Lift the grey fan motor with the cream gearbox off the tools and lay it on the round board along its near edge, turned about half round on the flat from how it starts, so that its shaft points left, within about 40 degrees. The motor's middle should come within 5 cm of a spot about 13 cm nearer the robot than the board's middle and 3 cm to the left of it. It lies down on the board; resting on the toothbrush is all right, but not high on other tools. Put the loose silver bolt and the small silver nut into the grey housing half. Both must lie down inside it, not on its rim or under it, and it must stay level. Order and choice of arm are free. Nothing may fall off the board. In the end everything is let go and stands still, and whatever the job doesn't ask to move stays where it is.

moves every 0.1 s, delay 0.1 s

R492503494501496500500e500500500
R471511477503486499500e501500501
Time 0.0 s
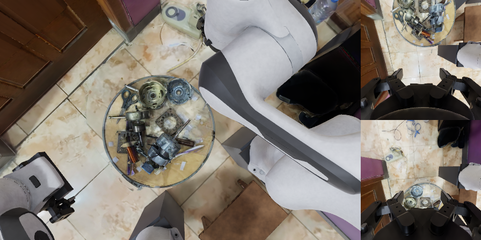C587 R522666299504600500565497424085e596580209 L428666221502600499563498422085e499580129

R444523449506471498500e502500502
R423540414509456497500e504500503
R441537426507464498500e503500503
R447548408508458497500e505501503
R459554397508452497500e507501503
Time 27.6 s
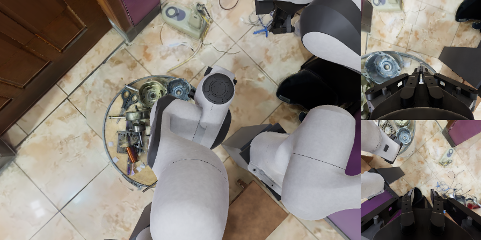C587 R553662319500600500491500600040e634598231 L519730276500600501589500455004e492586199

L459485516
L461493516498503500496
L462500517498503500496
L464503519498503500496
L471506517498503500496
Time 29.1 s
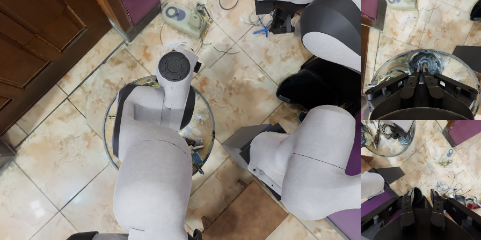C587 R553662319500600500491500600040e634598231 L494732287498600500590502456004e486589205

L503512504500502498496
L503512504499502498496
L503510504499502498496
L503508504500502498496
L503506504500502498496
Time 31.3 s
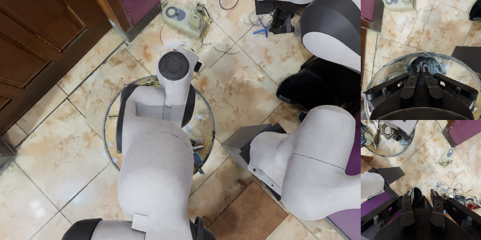C587 R553662319500600500491500600040e634598231 L495735289500600500589500454004e486591208

L499501498499500500506
L499500499500500500495
L500495501
L501494502
L501494502
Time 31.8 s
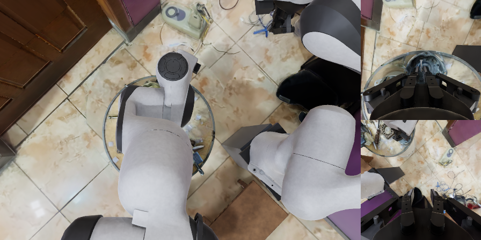C587 R553662319500600500491500600040e634598231 L495737288500600499589500454010e486592209

L501494502
L501494502
L501494501
L501495500
L501486499
L500478498
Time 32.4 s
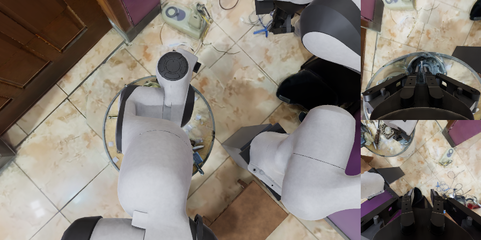C587 R553662319500600500491500600040e634598231 L495736289500600500589500454010e486591208

L503470492
L506465486
L514471473498498501513
L522479461498496501513
L521488460498495501511
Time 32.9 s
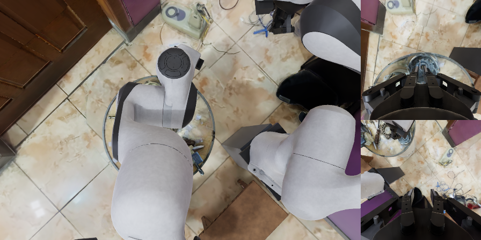C587 R553662319500600500491500600040e634598231 L497726288501600502589500454017e486587202

L524496456498493501500
L524499455498490502500
L526501455499489502500
L525503457500489502500
L522503462501491502500
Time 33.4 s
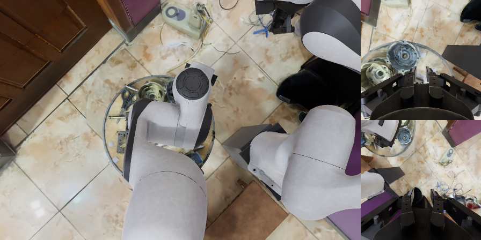C587 R553662319500600500491500600040e634598231 L507725274501600499592498461023e488582194

L517503467501492502500
L512503473501493502500
L508502480501494502500
L506503484501496502500
L505505487501497502500
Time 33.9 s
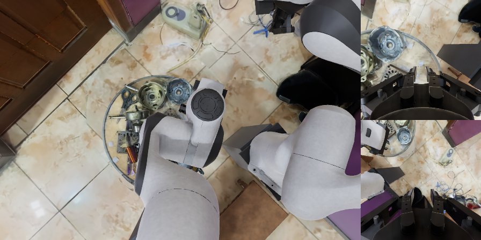C587 R553662319500600500491500600040e634598231 L514726265501600499595498468023e489580189

L504506488
L504506488
L504507489
L504507489
L504507490
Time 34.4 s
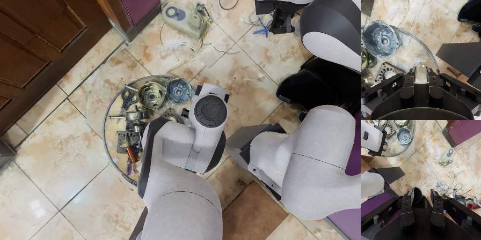C587 R553662319500600500491500600040e634598231 L516728262501600499595498468023e490580189

L502506493
L501505495
L500504496
L500504496
L500504496
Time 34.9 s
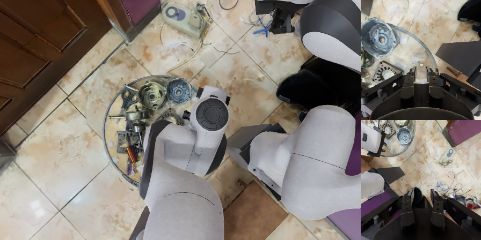C587 R553662319500600500491500600040e634598231 L517728260501600499595499469023e490580189

L500504497
L500503498
L499502500
L498501501
L498501502
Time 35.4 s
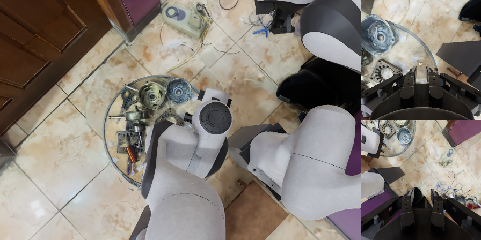C587 R553662319500600500491500600040e634598231 L517729259500600500595500470023e491580189

L499501502
hold
hold
hold
hold
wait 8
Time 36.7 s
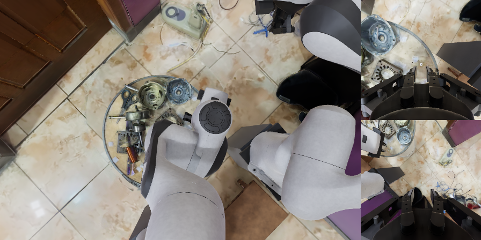C587 R553662319500600500491500600040e634598231 L517729260500600500595500470023e491580189

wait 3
L499505499
L499509499500499500500
L500514499
L500516499500498499500
L500517499
L500516500
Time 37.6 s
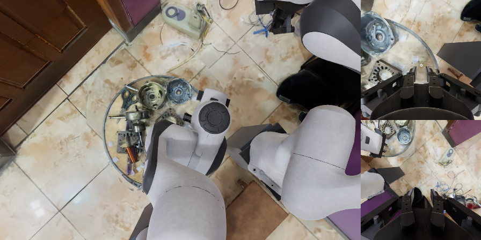C587 R553662319500600500491500600040e634598231 L517733259499600500596501471023e492582192

L501512501
L501510501
L501508502
L501507501
L501507501
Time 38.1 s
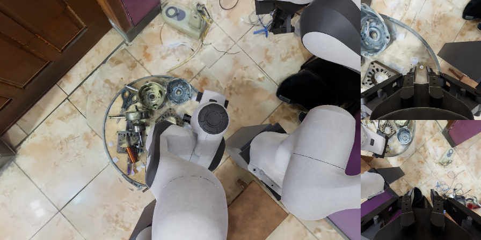C587 R553662319500600500491500600040e634598231 L516737259499600500596501471023e493584195

L501506501
L502505501
L502503501
L502503501
L502503501
L502503501
L502503501
L502503501
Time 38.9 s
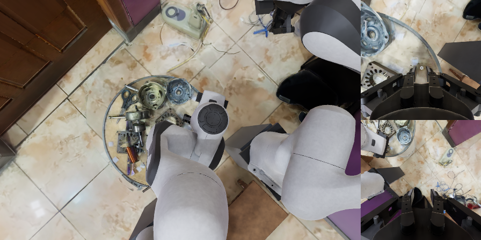C587 R553662319500600500491500600040e634598231 L516738259499600500596501471023e494585196

L501503501
L501503501
L501503501
L501503501
L501503501
L501503501
L501503501
L501502501
L501501501
L501501501500500499477
L501501501500500499477
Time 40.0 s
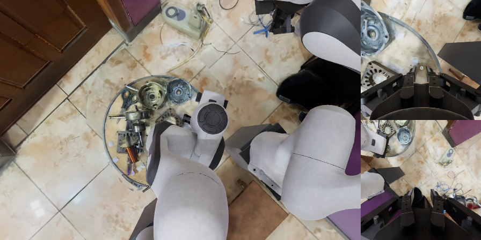C587 R553662319500600500491500600040e634598231 L516738259499600500596500471022e494585196

L501501501500500500480
L497502501500500500494
L497501501500500500493
L497501501500500500493
L497501501
L497501501
L497501501
L497501501
L497493501
L497485501
L497473502
L497462502
L494456505
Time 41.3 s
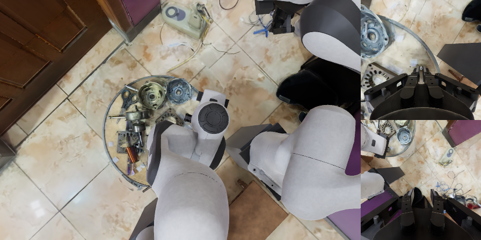C587 R553662319500600500491500600040e634598231 L517737260500600501596500472007e493584196

L490453508
L482460518
L476469525
L478479522
L478487525498502500493
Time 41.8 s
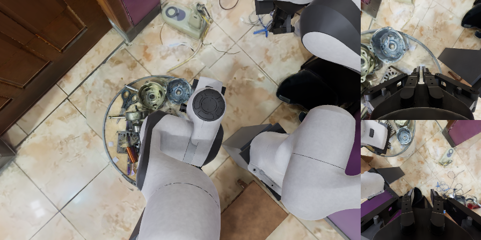C587 R553662319500600500491500600040e634598231 L513727268500600502596500474007e490581192

L479492528498503500493
L481495529498503500493
L480499533497503500493
L480501535497503500493
L484501529497503500493
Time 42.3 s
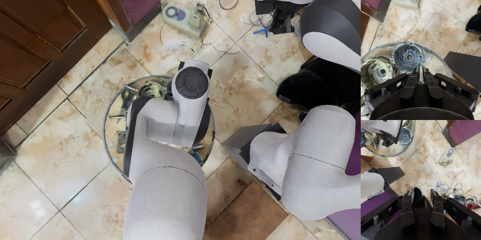C587 R553662319500600500491500600040e634598231 L504725280500600502596501474007e488584196

L487503525498503499493
L490505520498503499493
L495502512498503499493
L499504506498503499493
L502505501498503499493
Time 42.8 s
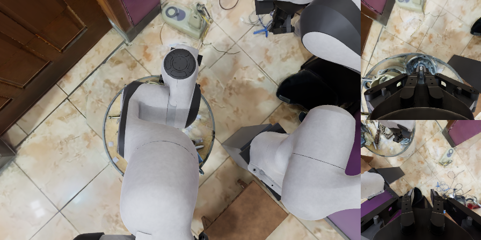C587 R553662319500600500491500600040e634598231 L498730290499600502596501473007e487588204

L503505499498503499493
L503505499
L504503500
L504502500
L504500500
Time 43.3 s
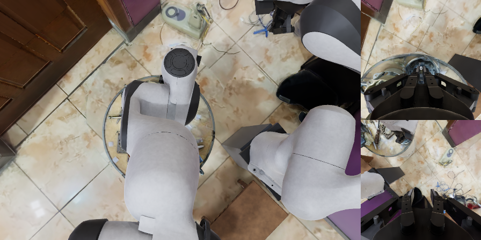C587 R553662319500600500491500600040e634598231 L497735290499600500596501473007e488591207

L504500500
L505500500
L505497501
L505496500
L505496500
